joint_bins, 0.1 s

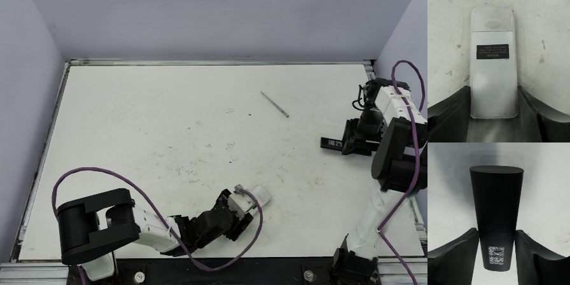R joints -15 119 93 -68 8 88, 371 -390 46, -9 -11 -99, -97 23 6, 40. L joints -73 97 29 37 -20 -10, 167 -47 23, 58 -66 -48, -77 -64 -3, 54. Camera -153 26 947, 51 0 -86, -1 -100 0

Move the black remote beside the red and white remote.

132 125 125 129 128 128 42 128 128 128 128 128 128 58
